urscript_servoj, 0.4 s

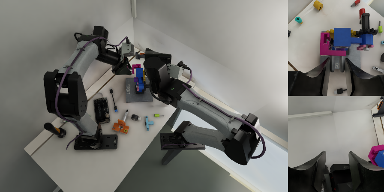R joints 46 54 42 -8 48 105, 298 -44 275, 97 -6 -23, -23 1 -97, 43. L joints -8 91 74 -59 55 72, 297 43 175, 3 -83 -56, -100 -3 0, 27. Camera -192 -8 837, 47 -2 -88, -2 -100 1
servoj([0.8074, 0.9511, 0.7412, -0.1398, 0.8378, 1.8283]) # right
rq_move(128) # right
servoj([-0.1394, 1.5899, 1.2981, -1.0228, 0.9594, 1.2631]) # left
rq_move(176) # left

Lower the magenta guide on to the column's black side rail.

servoj([-0.1585, 1.5681, 1.2608, -0.9891, 0.9554, 1.2300]) # left
rq_move(215) # left
